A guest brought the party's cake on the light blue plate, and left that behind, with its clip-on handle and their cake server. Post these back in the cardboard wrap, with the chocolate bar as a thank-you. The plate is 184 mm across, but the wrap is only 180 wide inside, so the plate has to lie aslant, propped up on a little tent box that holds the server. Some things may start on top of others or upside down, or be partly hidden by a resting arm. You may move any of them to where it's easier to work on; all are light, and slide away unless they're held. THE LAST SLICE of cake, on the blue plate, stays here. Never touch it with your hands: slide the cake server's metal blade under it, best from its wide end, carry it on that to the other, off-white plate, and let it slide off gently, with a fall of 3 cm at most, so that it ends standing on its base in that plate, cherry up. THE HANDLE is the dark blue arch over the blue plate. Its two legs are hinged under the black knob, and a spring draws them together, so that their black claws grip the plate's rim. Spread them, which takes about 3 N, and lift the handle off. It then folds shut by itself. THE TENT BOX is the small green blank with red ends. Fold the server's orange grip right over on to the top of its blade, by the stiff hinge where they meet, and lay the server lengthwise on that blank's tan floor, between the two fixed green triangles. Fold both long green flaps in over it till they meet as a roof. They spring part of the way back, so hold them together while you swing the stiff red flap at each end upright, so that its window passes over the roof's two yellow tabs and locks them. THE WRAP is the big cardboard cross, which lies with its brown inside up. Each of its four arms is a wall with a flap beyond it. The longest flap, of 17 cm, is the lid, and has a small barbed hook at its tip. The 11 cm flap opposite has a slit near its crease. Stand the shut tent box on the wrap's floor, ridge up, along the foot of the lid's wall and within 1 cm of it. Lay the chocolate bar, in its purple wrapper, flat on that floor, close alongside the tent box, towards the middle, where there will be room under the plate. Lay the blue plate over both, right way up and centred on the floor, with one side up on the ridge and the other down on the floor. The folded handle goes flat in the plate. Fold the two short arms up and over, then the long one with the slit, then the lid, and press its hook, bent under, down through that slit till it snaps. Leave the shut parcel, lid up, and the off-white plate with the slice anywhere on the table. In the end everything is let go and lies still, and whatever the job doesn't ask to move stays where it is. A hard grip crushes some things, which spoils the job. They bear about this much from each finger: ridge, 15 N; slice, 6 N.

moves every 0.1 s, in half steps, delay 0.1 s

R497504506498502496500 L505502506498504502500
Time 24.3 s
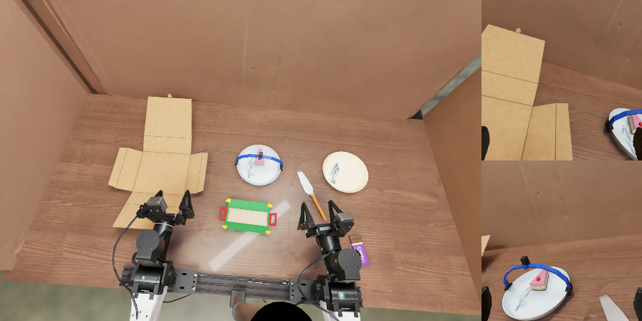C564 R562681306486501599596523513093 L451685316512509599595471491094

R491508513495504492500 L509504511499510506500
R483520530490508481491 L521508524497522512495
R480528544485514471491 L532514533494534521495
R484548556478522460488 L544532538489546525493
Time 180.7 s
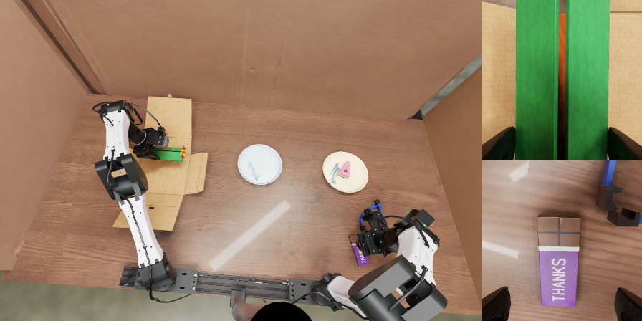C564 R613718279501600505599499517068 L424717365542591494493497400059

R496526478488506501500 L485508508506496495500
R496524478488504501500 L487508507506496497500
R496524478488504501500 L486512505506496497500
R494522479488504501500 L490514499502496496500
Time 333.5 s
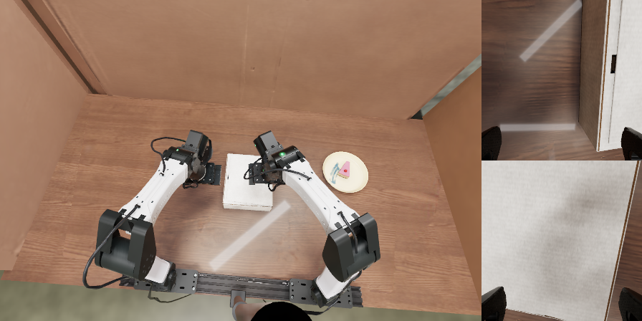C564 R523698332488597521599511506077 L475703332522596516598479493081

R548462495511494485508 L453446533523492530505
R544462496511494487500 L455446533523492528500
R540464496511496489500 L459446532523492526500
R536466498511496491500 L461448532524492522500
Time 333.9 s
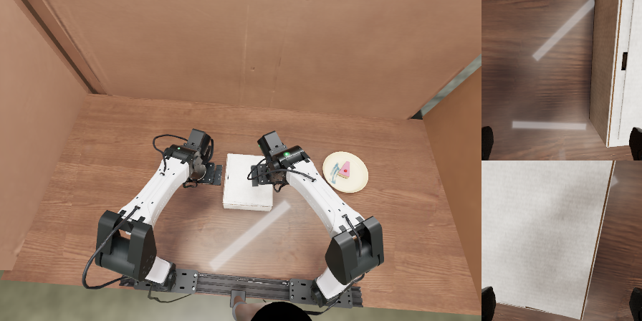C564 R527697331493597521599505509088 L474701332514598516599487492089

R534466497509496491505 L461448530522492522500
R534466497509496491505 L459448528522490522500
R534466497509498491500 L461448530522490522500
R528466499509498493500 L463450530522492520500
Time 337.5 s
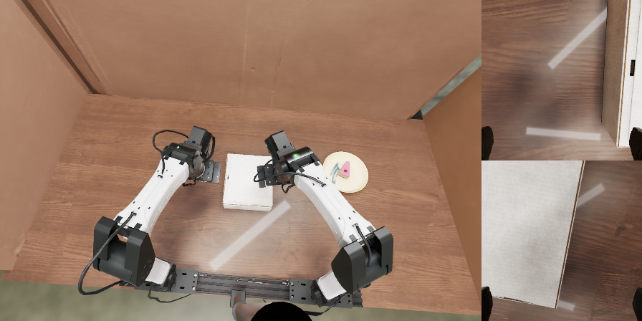C564 R533692330498597525599499512092 L471695334505597523600497492089

L487492509507496505500
L488496505502496504500
L490498505
L490498505
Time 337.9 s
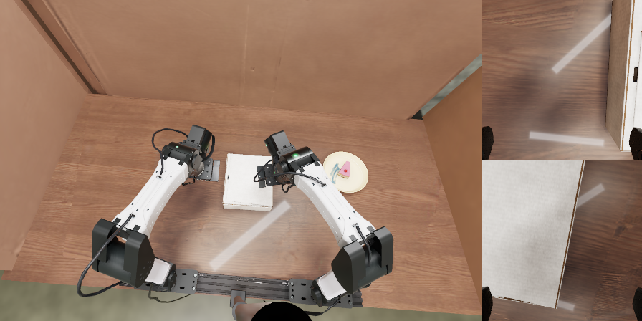C564 R533692330498597525599499512092 L470694335503597526600499493089

L490498505
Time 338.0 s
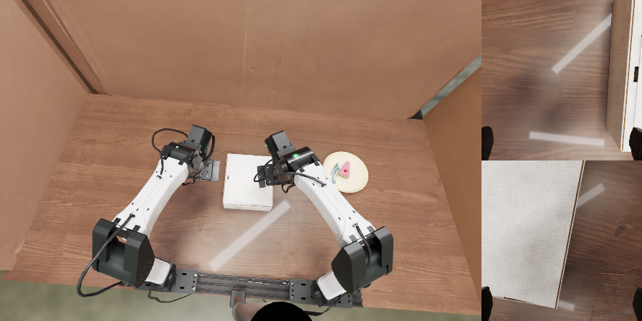C564 R533692330498597525599499512092 L470694335503597526600499493089

done
